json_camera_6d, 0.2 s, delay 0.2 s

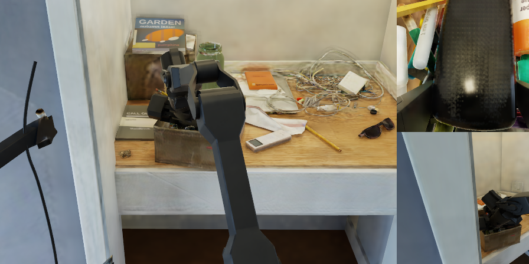R -25 -20 1184, 9 38 92, 96 21 -19, 57. Camera 630, -1 -88 -48
{"arm": {"position": [-0.025, -0.020, 1.184], "rotation": [0.262, -0.901, 0.345, 0.960, 0.209, -0.185], "gripper": 0.057}}

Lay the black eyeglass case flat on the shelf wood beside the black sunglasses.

{"arm": {"position": [-0.025, -0.022, 1.181], "rotation": [0.263, -0.901, 0.344, 0.960, 0.210, -0.184], "gripper": 0.017}}
